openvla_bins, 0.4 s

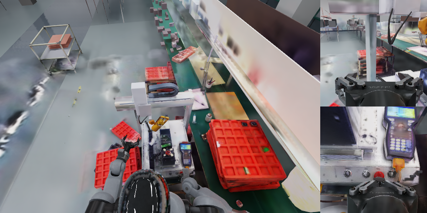R 175 554 1233, -3 18 98, 100 -9 4, 0. L -221 240 1231, 20 -56 80, 98 14 -14, 102. Camera 1282, -2 -64 -76

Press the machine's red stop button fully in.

128 129 132 128 128 128 0 128 128 128 128 128 128 255
